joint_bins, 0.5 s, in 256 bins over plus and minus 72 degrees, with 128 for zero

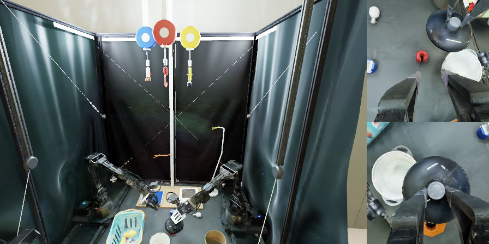R joints 35 6 15 -37 60 87, -159 -66 161, 30 48 -82, 83 -56 -2, 26. L joints -11 -12 38 -7 14 -5, -81 51 180, -17 -73 -67, -98 8 17, 29. Camera -999 -168 1026, 96 6 -28, 6 -100 1

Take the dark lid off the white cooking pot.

126 104 163 124 110 124 0 118 142 108 140 155 114 120
